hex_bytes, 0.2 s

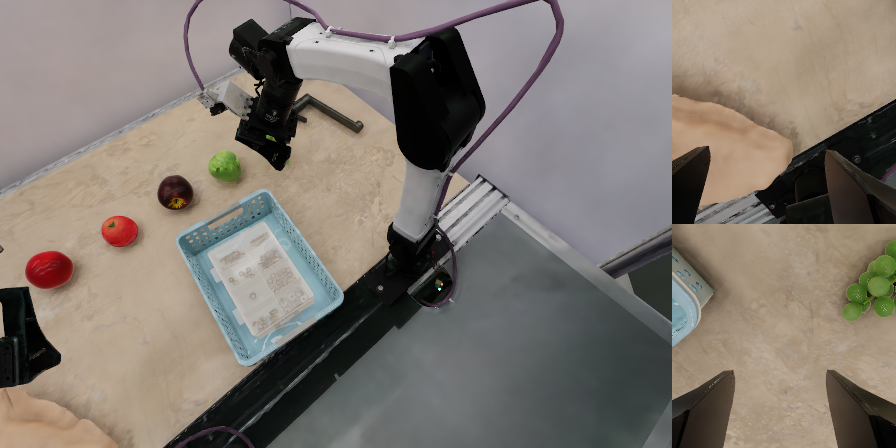R -120 557 475, -39 92 0, 6 2 100, 58. L -389 450 63, -5 91 41, 99 1 10, 71. Camera 689, 0 88 48, 100 0 0

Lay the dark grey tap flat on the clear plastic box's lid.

785ABB7E97587EE97B6828008008007FD7F97FF329
